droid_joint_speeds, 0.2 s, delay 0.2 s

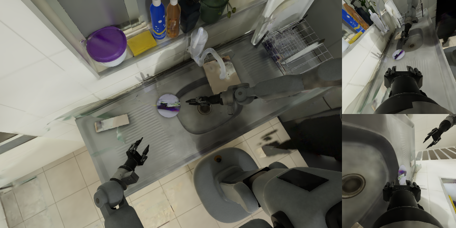R joints 18 70 -103 83 0 -1 18, 550 115 42, 40 80 -45, 21 40 89, 49. L joints 112 -11 -62 -86 -29 -22 56, 456 423 142, 46 -62 -63, -87 -19 -45, 49. Camera 362 340 1076, 17 -10 -98, -46 -89 1

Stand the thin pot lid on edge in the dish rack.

[-0.08, 0.09, 0.05, -0.14, -0.01, 0.02, -0.02, 0.51, 0.00, 0.00, 0.00, 0.00, 0.00, 0.00, 0.00, 0.51]
